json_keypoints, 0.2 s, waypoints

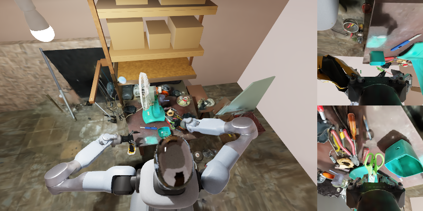R 549 -83 120, 52 48 -71, -77 62 -14, 26. L 377 181 140, 26 -87 -42, 96 29 1, 103. Camera -117 61 1216, 62 -2 -78, -1 -100 2
{"right": {"points": [486.4, -140.9, 204.6, 566.3, -97.5, 122.9, 530.9, -69.0, 116.4]}, "left": {"points": [345.5, 284.7, 191.1, 436.0, 198.4, 140.8, 318.4, 163.1, 139.6]}}

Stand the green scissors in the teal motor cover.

{"right": {"points": [446.3, -130.9, 208.4, 537.0, -76.4, 151.0, 524.4, -61.1, 149.0]}, "left": {"points": [345.6, 284.8, 191.1, 436.3, 198.5, 140.8, 318.2, 163.1, 139.7]}}
